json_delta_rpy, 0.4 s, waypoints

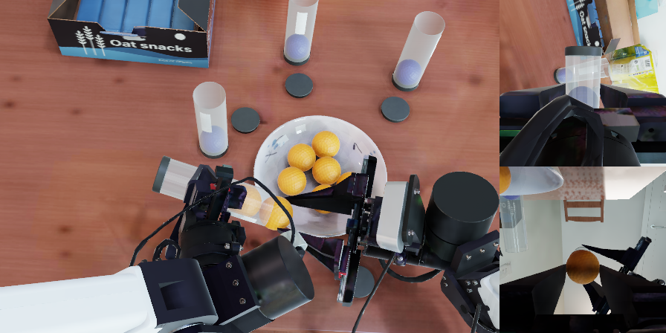R 243 -37 121, 21 97 -14, -98 21 0, 36. L 268 68 142, 89 16 -42, 45 -27 85, 41. Camera -3 6 741, 44 1 -90, 4 -100 1

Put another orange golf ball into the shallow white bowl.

{"right": {"position": {"x": 0.1, "y": 0.0, "z": 0.0}, "rotation": {"roll": -0.1, "pitch": 0.1, "yaw": -0.1}, "grip": 0.00}, "left": {"position": {"x": 1.1, "y": 3.5, "z": -9.8}, "rotation": {"roll": -5.9, "pitch": 1.6, "yaw": -0.5}, "grip": 0.00}}
